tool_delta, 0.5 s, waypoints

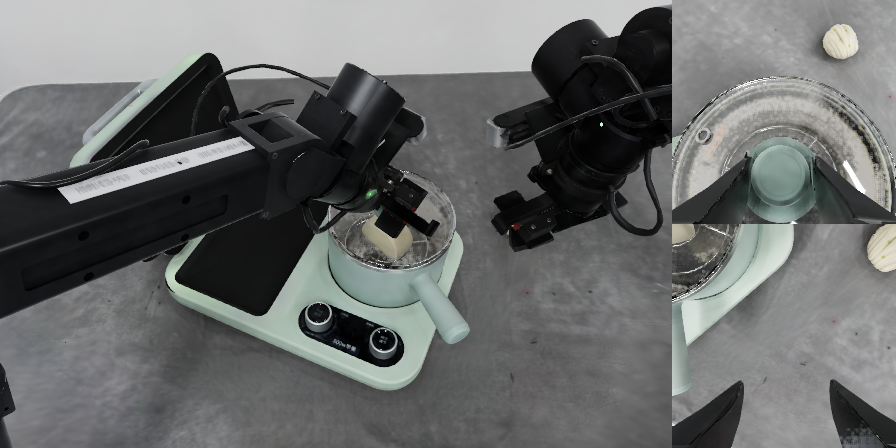R 217 439 336, -6 99 12, 89 0 45, 50. L 68 454 400, 45 76 47, 72 0 -70, 34. Camera 629, 0 78 63, 100 0 0

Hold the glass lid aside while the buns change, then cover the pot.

R500501500499500500501 L511499488500500500484
